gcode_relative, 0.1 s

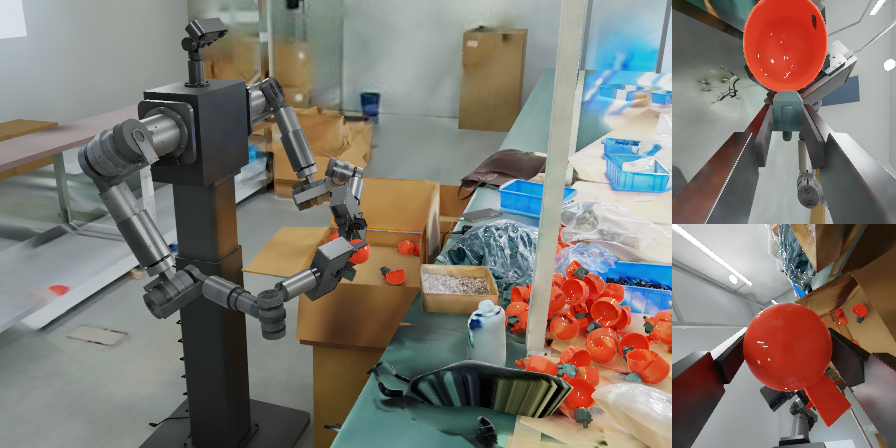R 546 -183 442, 39 92 6, -40 23 -89, 58. L 494 -149 446, 18 -92 -35, -24 -39 89, 21. Camera 1031 -1676 1093, -32 88 -34, 94 34 0

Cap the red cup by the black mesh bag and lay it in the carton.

T1 G91 G1 X-0.3 Y0.4 Z-0.2 A0.0 B0.0 C0.0 S17.4
T2 G91 G1 X0.5 Y-3.3 Z-1.3 A0.0 B0.0 C0.0 S10.5
